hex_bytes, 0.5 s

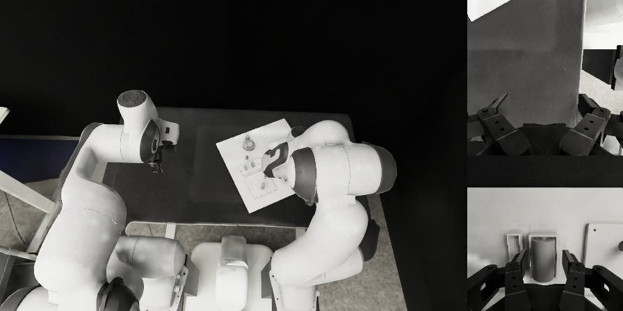R 239 1130 532, 0 100 0, -92 0 -40, 45. L -245 859 458, 0 100 1, -3 1 -100, 85. Camera 1177, 1 88 48, 100 -1 0

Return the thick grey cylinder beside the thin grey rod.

7FE7FC80380080080078F800800800800800800001
